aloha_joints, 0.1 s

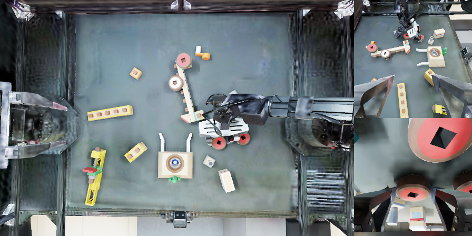R joints -10 14 31 36 56 53, -52 -134 23, -50 -3 -86, 7 -100 -1, 51. L joints -1 -61 40 0 58 -1, 0 252 307, -1 -78 -62, -100 2 0, 60. Camera -1 1 700, 4 2 -100, 1 -100 -2
[-0.011, -1.057, 0.707, 0.008, 1.015, -0.011, 0.99, -0.177, 0.252, 0.536, 0.625, 0.986, 0.924, 0.84]

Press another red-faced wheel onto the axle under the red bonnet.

[-0.011, -1.057, 0.707, 0.008, 1.015, -0.011, 1.00, -0.175, 0.255, 0.546, 0.626, 0.980, 0.929, 0.16]
